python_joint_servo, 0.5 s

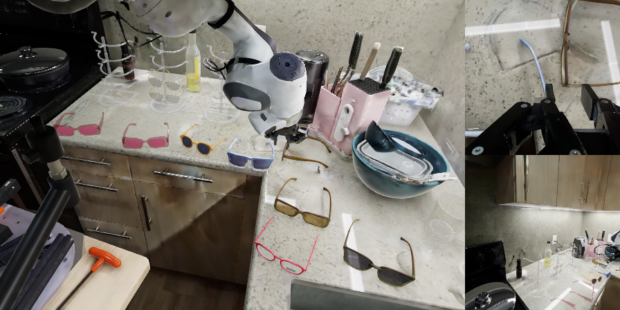R joints -41 55 -6 -81 53 149 92, 577 -542 92, 50 -1 -87, 2 -100 3, 34. Camera -165 -603 613, 75 22 -63, 32 -95 5
arm.servo_j([-0.713, 0.966, -0.113, -1.419, 0.932, 2.597, 1.608])
arm.gripper.move(0.034)

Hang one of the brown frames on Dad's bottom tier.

arm.servo_j([-0.696, 1.149, -0.127, -1.193, 0.905, 2.572, 1.680])
